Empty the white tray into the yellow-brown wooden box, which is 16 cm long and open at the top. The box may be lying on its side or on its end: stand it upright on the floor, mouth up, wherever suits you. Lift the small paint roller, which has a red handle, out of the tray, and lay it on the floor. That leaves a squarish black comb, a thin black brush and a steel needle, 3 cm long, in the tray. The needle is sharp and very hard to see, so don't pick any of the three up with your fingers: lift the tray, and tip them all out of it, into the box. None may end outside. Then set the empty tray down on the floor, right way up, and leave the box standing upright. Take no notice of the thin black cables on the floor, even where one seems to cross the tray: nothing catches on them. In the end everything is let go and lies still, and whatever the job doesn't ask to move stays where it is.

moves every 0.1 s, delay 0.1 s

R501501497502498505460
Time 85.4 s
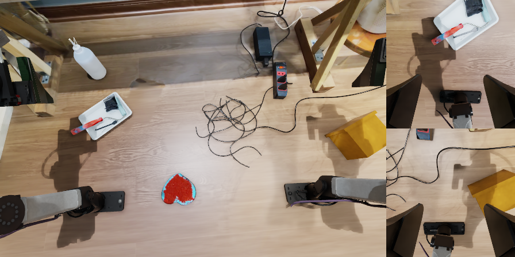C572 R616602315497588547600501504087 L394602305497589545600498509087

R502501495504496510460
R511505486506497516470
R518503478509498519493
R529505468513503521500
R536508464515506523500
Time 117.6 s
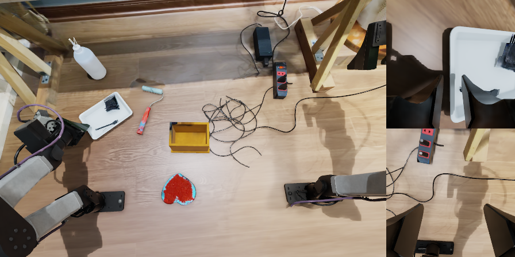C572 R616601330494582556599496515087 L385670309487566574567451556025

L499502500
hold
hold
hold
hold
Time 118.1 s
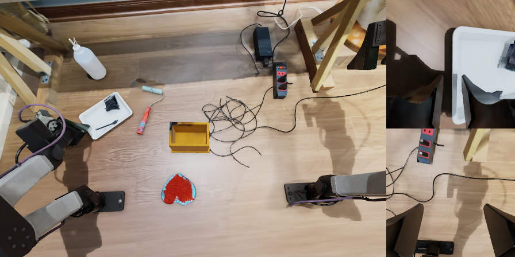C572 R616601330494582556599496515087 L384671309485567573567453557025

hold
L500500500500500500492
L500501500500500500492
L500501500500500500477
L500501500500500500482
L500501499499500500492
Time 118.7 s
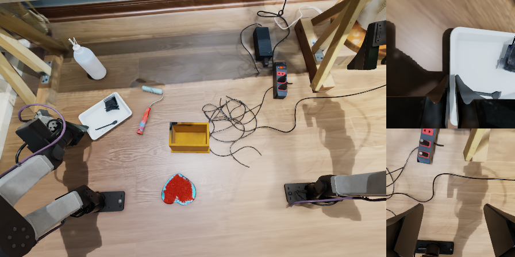C572 R616601330494582556599496515087 L384671309485566573567452557005

L500502498499500500495
L500502498499500500495
L500502498499500500495
L504496497500501495495
L508490496502502490495
L509482495503502488495
L509474495505502486495
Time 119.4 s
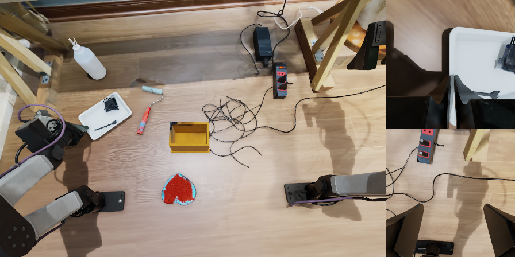C572 R616601330494582556599496515087 L385670308487567573565450557005

L506467499506501489495
L502463502506501492496
L500463509508501496496
L498463514510501499496
L499469514510502499496
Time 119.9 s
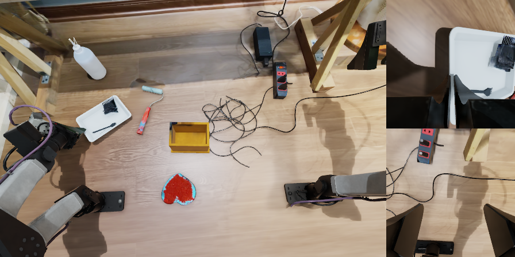C572 R616601330494582556599496515087 L385666306490568573562446558004

L500472513509502499496
L500472513509502499496
L500472513509502499496
L500473513509502499496
L500473513509502499496
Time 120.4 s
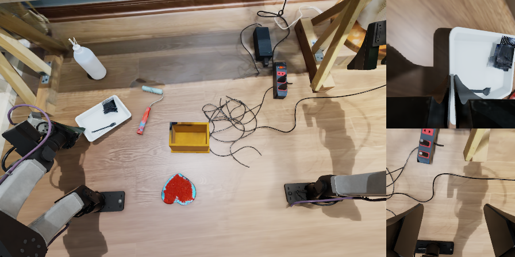C572 R616601330494582556599496515087 L385665306490567573562446557004

L500476511508501499496
L500483508506501499496
L501492504503500498496
L501498501
hold
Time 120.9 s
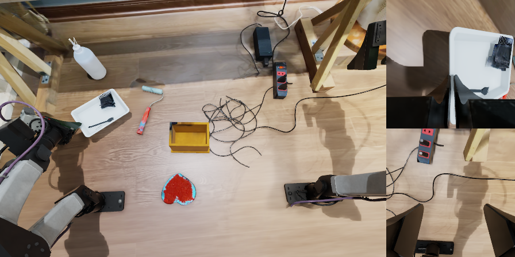C572 R616601330494582556599496515087 L385659309492562578562442552004

hold
hold
hold
L509497499498503499496
L519494497496507497496
L533484499496512496496
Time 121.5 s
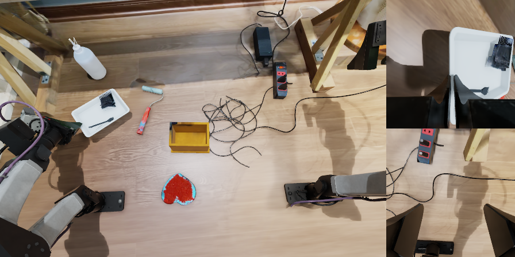C572 R616601330494582556599496515087 L386658309493563577561441553004

L545477500496517496496
L554471503497521496496
L557470503496522496496
L557468504496523496496
L556467504496523497496
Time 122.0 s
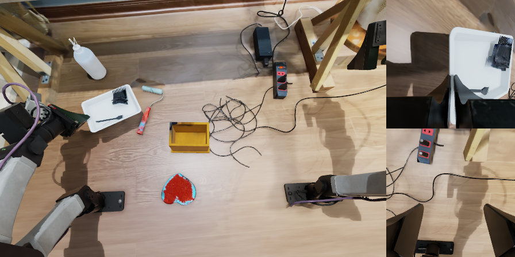C572 R616601330494582556599496515087 L404644313514563577571440536004

L555467504496523497496
L555470504495523498496
L556472505495524498496
L555472507496525498496
L558474513501526499496
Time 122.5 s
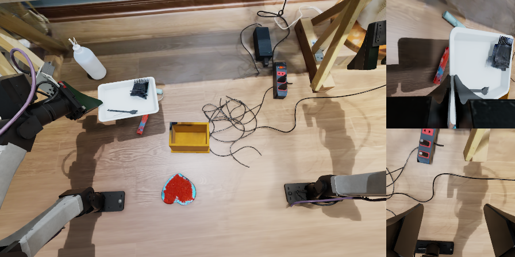C572 R616601330494582556599496515087 L425625319538560570576437512004

L561478519504527499496
L561501516503526500496
L557519514502525500496
L544532509501519501496
L534534508501515501496
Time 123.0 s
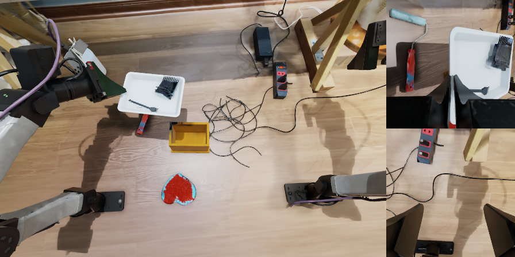C572 R616601330494582556599496515087 L447623325559558556575435489004

L521526505501510501496
L513524502499506501496
L508522499499504501496
L507520498499504501496
L507519497498504502496
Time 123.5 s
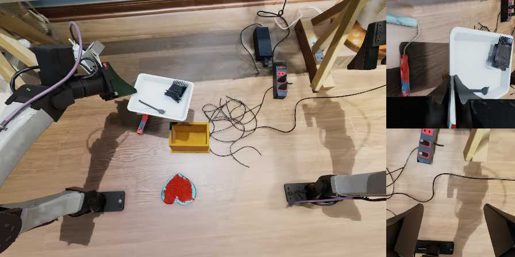C572 R616601330494582556599496515087 L451625326561557554574435485004

L507517498498504502496
L507517498498504502496
L506517498499504501496
L505515498499503501496
L502510498
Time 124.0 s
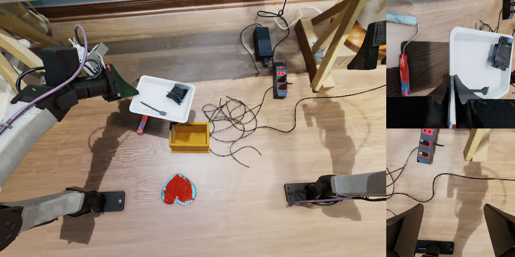C572 R616601330494582556599496515087 L452629326562559552574435484004

L502504500
hold
hold
hold
L500502499
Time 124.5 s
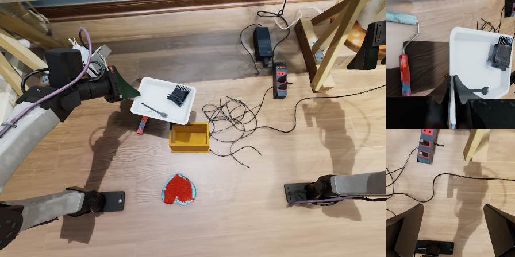C572 R616601330494582556599496515087 L453629326563558552574435483004

L500502499
hold
hold
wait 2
L502502498500506506496
L504504497501512512496
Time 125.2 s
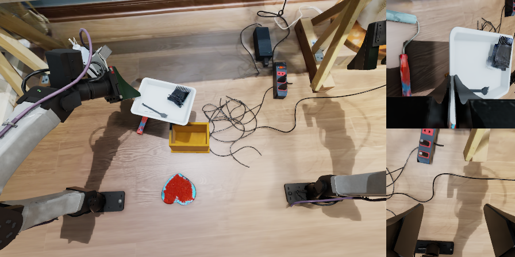C572 R616601330494582556599496515087 L453630326563559551575436482004

L511496503504519518496
L515484510508524522496
L520473516513525523496
L521472516515525524496
L522474512516524524496
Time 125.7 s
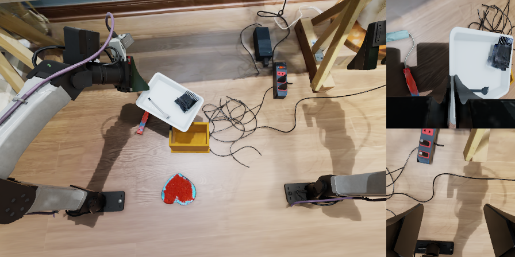C572 R616601330494582556599496515087 L464624332564565540575455451004

L524476510517524523496
L526475507521523521496
L529473505523522518496
L528469500526521512496
L527465498528520506496
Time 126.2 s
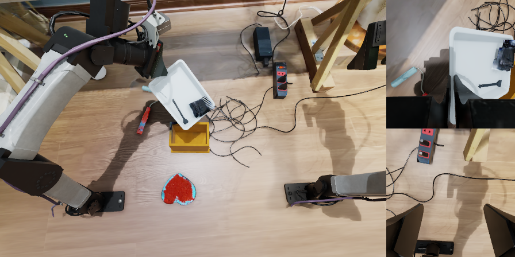C572 R616601330494582556599496515087 L483612335567565536557486419004

L521466495529518501496
L519461495531517497496
L512458491530516493496
L506452487529516489496
L499456485527514488496
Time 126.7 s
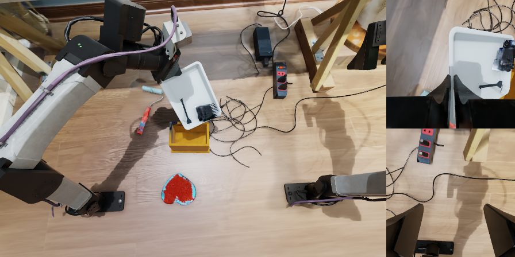C572 R616601330494582556599496515087 L491609330575556534537507407004

L495460485525512488496
L492470487518508491496
L491479490511503495496
L492481497508500497496
L492481500507499498496
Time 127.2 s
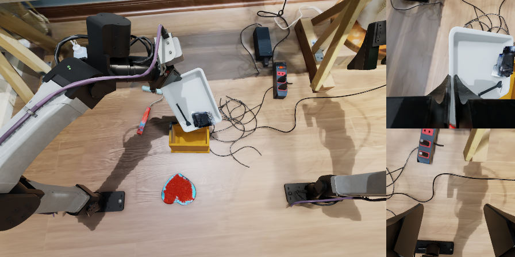C572 R616601330494582556599496515087 L491607324583547531526516405004

L493478501507498498496
L493477501507498497496
L493477501507498497496
L493477501507498497496
L493479501506498498496
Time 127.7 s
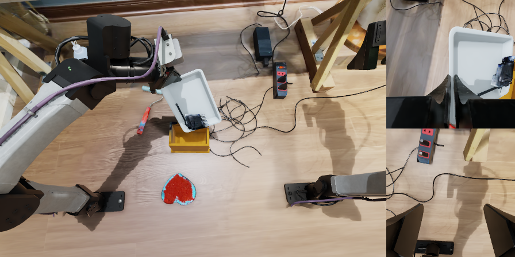C572 R616601330494582556599496515087 L491605324584545531526517405004

L494484502505498498496
L495492504503498499496
L497498505
L498502504
L499502503
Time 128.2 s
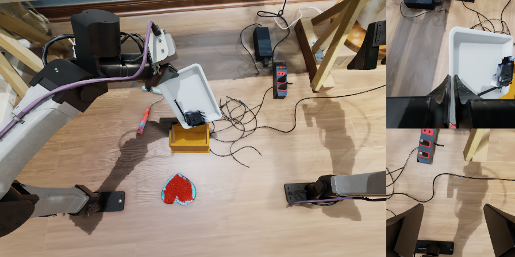C572 R616601330494582556599496515087 L489601323584542534527521406004

L499503502
L499502502
L500502502
L500502502
L500502502
L500502501
L500502501
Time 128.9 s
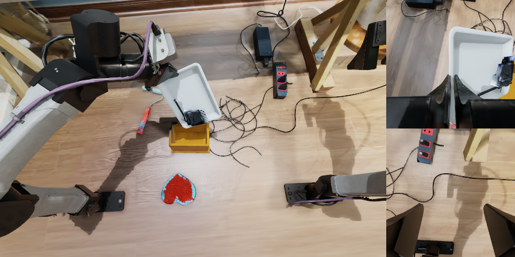C572 R616601330494582556599496515087 L489601324584542535528521406004

L500502501
L500502501
hold
L501502500
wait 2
L496493503505497496496
L490484505510493492496
L484482500513491490496
L481473493514490488496
L483470488515491487496
L485472486515491487496
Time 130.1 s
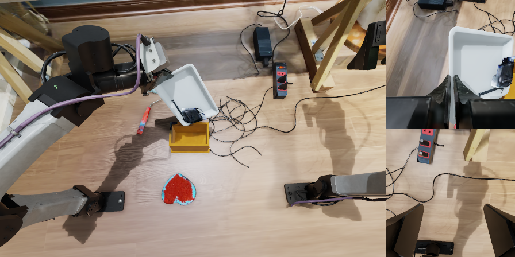C572 R616601330494582556599496515087 L484601322583532545537529412004

L485478486514491488496
L486481485514491490496
L486482485515490492496
L487483484516489494496
L489485484515487496496
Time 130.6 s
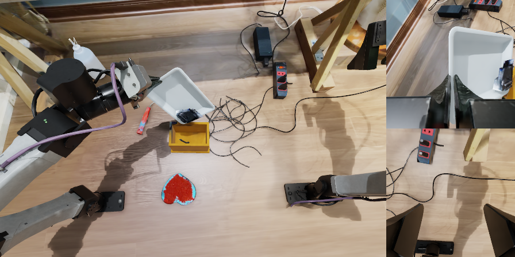C572 R616601330494582556599496515087 L477599316580518557547538421004

L490486485515486498496
L492485485515485500496
L493485485516485501496
L493484486516485501496
L492484486516484501496
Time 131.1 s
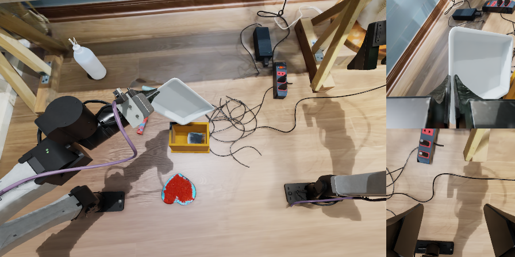C572 R616601330494582556599496515087 L477598307573510567555550433004

L492483487516483501496
L492482487516483501496
L493484486516482501496
L493485485516481501496
L494485482516482501496
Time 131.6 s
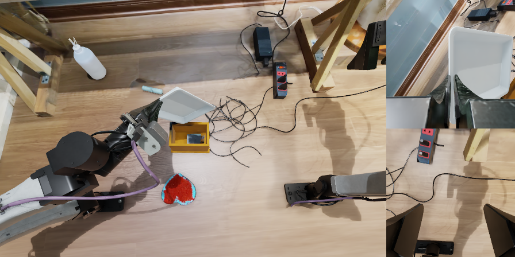C572 R616601330494582556599496515087 L480597299564502577559563449004

L495485481516482500496
L496485481516482499496
L498488481515482500496
L499493479515482501496
L499495476514482502496
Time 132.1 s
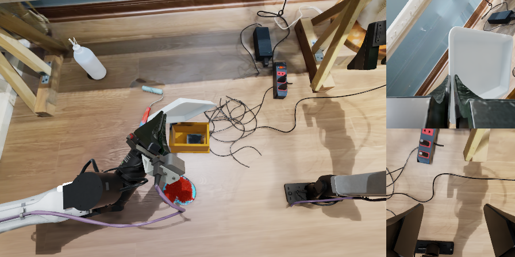C572 R616601330494582556599496515087 L484593289553487584563572471004

L503502475513485504496
L507507474512487506496
L511512480509492507496
L514515485506497508496
L508510492503499506496
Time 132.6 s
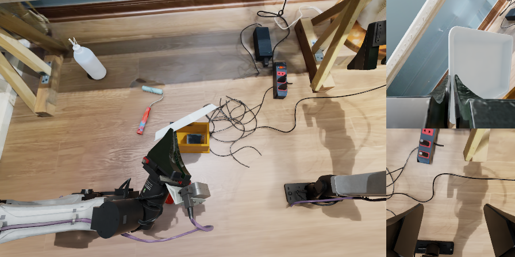C572 R616601330494582556599496515087 L490597280545479587560579489004

L505506494502500505496
L505505495501501505496
L506506494501502505496
L507507494501502506496
L507507494501502506496
